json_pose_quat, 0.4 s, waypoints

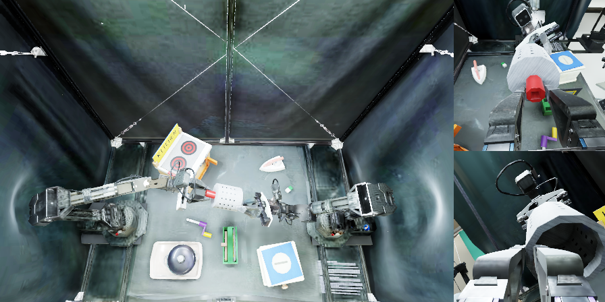R 12 -42 292, 5 95 32, 83 14 -54, 8. L 54 72 309, -8 -94 -34, -100 5 8, 26. Camera -219 12 1231, 44 -1 -90, 1 -100 1
{"right": {"position": [0.012, -0.042, 0.292], "rotation": [0.711, -0.522, -0.258, -0.394], "gripper": 0.008}, "left": {"position": [0.054, 0.072, 0.309], "rotation": [0.438, 0.579, -0.578, 0.372], "gripper": 0.026}}

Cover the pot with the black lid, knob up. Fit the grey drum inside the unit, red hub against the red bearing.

{"right": {"gripper": 0.000}, "left": {"position": [0.054, 0.072, 0.308], "rotation": [0.437, 0.579, -0.580, 0.370], "gripper": 0.047}}
